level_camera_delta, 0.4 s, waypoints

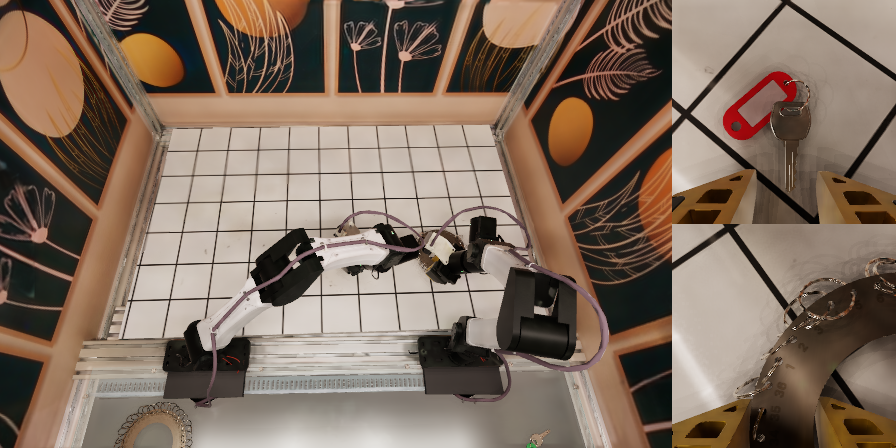R 278 935 382, -42 87 26, 54 1 84, 29. L 47 934 413, -38 82 44, 77 2 63, 28. Camera 957, 1 88 48, 100 -2 0

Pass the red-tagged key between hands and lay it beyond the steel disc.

R500500500500500500489 L497513504500500500501
